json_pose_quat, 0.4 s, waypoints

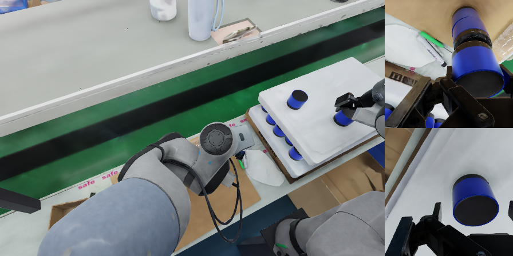R 264 -640 246, 19 -22 -96, 78 63 1, 88. L 372 -206 156, 23 -34 -91, 82 57 -1, 60. Camera 138 40 852, 45 -22 -87, -43 -90 0
{"right": {"position": [0.264, -0.640, 0.246], "rotation": [0.134, 0.428, 0.892, -0.057], "gripper": 0.088}, "left": {"position": [0.372, -0.206, 0.156], "rotation": [0.183, 0.453, 0.867, -0.099], "gripper": 0.060}}

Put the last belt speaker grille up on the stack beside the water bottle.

{"right": {"position": [0.269, -0.643, 0.229], "rotation": [0.138, 0.433, 0.888, -0.066]}, "left": {"position": [0.373, -0.207, 0.150], "rotation": [0.184, 0.447, 0.870, -0.098], "gripper": 0.020}}
